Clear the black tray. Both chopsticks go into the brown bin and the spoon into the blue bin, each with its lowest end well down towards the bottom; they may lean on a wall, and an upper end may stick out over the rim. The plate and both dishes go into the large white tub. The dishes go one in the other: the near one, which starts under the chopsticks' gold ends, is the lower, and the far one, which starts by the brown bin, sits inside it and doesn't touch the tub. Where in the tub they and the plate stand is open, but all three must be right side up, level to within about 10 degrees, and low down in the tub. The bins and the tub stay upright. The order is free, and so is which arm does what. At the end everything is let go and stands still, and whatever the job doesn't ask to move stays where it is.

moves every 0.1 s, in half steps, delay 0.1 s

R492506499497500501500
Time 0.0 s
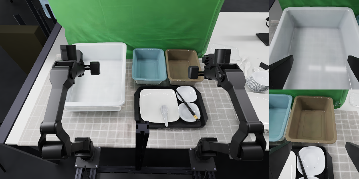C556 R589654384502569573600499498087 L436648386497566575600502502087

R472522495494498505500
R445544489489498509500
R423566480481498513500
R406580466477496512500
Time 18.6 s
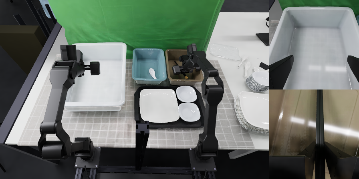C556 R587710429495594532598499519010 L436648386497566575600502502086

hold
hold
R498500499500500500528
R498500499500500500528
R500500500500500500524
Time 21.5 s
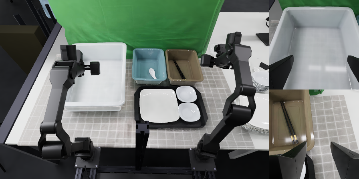C556 R614663401510585552599499483038 L436648386497566575600502502086

hold
L500500500499528535460
L500500500498556571460
L500500500499572590460
L500500500499570590477
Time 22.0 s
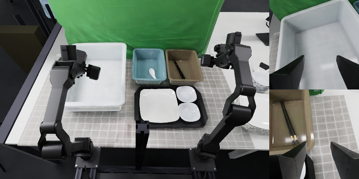C556 R614662401510585552599499483038 L436648386497566575592531477040

L500500500497570587500
L500500500497570587500
L500500500497570587500
L500500500499570588500
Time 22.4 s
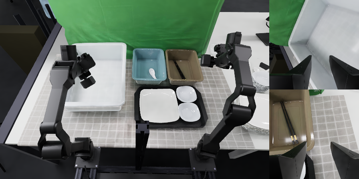C556 R614662401510585552599499483038 L436647386496565576538571441028

L500500500500542552500
L500502500498514518500
hold
hold
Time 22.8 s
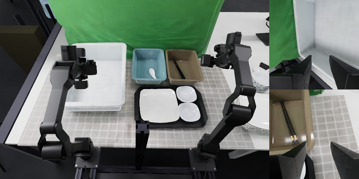C556 R614662401510585552599499483038 L437647386497565576499576435028

hold
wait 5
L509504499500504500500
L537512497500512500500
L571526493498524499500
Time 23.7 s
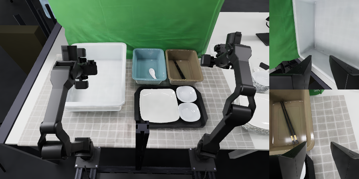C556 R614662401510585552599499483038 L438648386498566575498575434028

L605538485496536501500
L631550472496546501500
L649558455494554500500
L655564434493558502500
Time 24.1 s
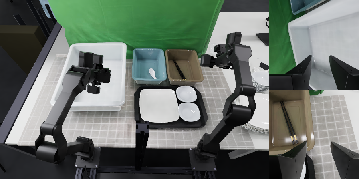C556 R614662401510585552599499483038 L461656382517568572480574435028

L651566414495560503500
L642568396495560503500
L627566385495558503500
L605564382495556503500
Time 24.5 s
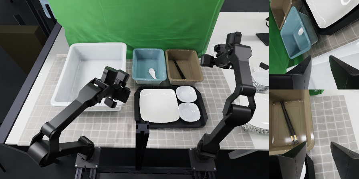C556 R614662401510585552599499483038 L491669364543571556454571446028

L582556387497550503500
L561546400497542503500
L539534422497530503500
L519522454497518501500
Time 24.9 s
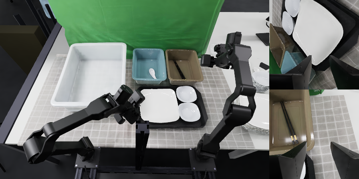C556 R614662401510585552599499483038 L507680343557573537437568462028

L508508482500506500500
hold
hold
hold
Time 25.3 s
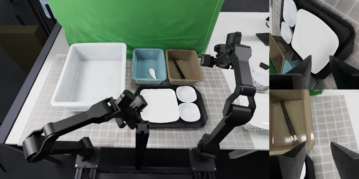C556 R614662401510585552599499483038 L509682339559574533435568466028

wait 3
L501512503
L508540509
L510576514
L507600513
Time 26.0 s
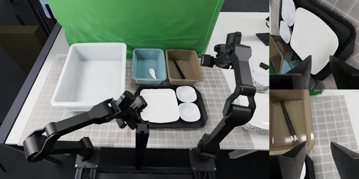C556 R614662401510585552599499483038 L509687340559573534435568465028

L498604506500502500500
L493588502
L492558498
L496524499
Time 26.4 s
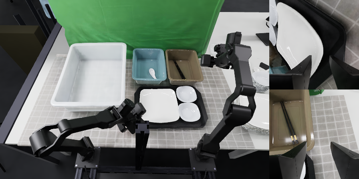C556 R614662401510585552599499483038 L509705341559573534435568466028

L499506497
hold
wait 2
L511508506
L536526518
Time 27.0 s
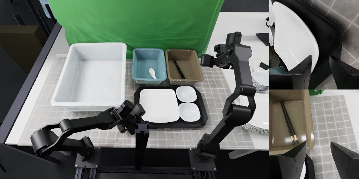C556 R614662401510585552599499483038 L508707341559573534435568466028

L555542526
L545538523501502498500
L522520511
L505506504
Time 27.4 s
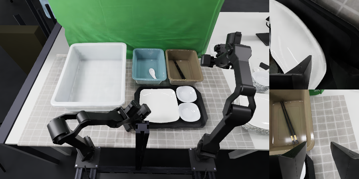C556 R614662401510585552599499483038 L516713345560573533435569466028

hold
hold
hold
L501500498499500502472
L500500500500500500472
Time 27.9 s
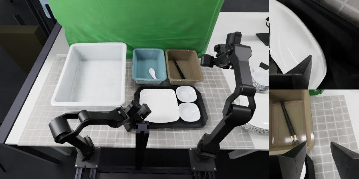C556 R614662401510585552599499483038 L517714345560573533435568466021

L500500500500500500486
L498500499500500500494
L498500499500500500495
L498502499499500502495
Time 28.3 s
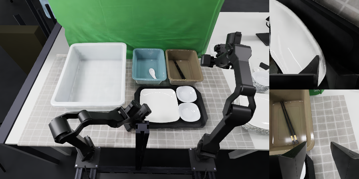C556 R614662401510585552599499483038 L517713345560573533436569466006

hold
hold
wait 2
L495490496504500495495
L492480493506500487495
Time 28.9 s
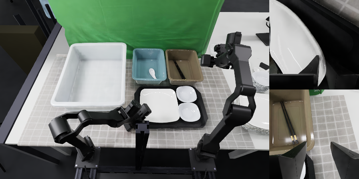C556 R614662401510585552599499483038 L516713345560573533436569466005

L485464487510500480495
L480452485514500475496
L481434481517500468500
L485420483518500464500
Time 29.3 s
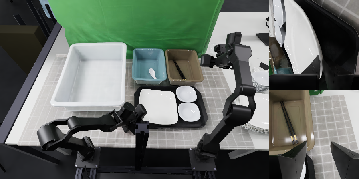C556 R614662401510585552599499483038 L513706342569561539445579472002

L497400484514500469500
L506382487512500475500
L501374496507496483500
L489378507504492493500
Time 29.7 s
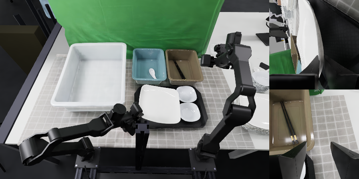C556 R614662401510585552599499483038 L513687339579544543461590480004

L478378516503490497496
L472378521501488498496
L473392519501490496496
L476406516501492496496
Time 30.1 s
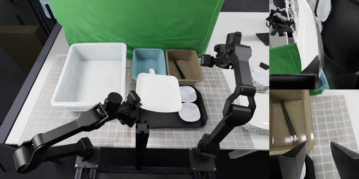C556 R614662401510585552599499483038 L509665343576543549463590478004

L487446508
L495474503
L500494500
L502492501
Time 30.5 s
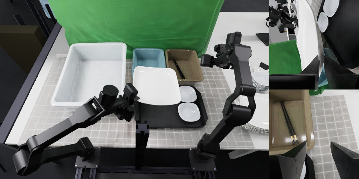C556 R614662401510585552599499483038 L507657345575543551464590477004

L502492501
L500494500
L500492500
hold
L500496500
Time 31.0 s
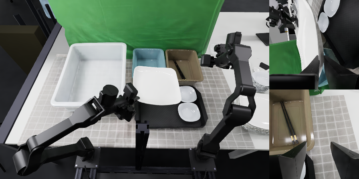C556 R614662401510585552599499483038 L507656345575542551465591477004

hold
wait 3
L494500513500494500496
L482502545497478501496
L460502588497460503496
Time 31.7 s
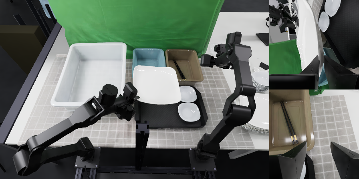C556 R614662401510585552599499483038 L506656346574542553465591476004

L432504623495442503496
L402506645496430501496
L373508650496422501496
L348510643496416501496
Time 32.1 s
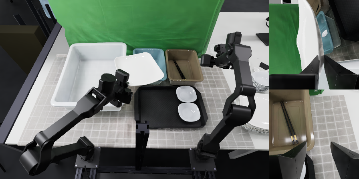C556 R614662401510585552599499483038 L490657371546545577477589462004

L334512626496418501496
L332514600496424501496
L347510573498434499496
L378508547500450500496
